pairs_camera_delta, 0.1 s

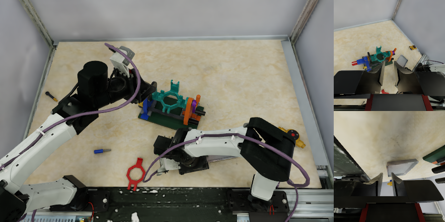R 136 179 940, 28 33 90, -17 -91 38, 27. L -54 -77 802, 73 -42 53, 67 36 -64, 29. Camera 953, -4 -49 -87

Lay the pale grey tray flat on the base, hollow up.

R: position x=-2 y=+2 z=+15 rotation rx=+0.0 ry=-1.8 rz=+0.0 grip=-1 | L: position x=+0 y=+0 z=+0 rotation rx=+0.1 ry=+0.1 rz=+0.0 grip=+1
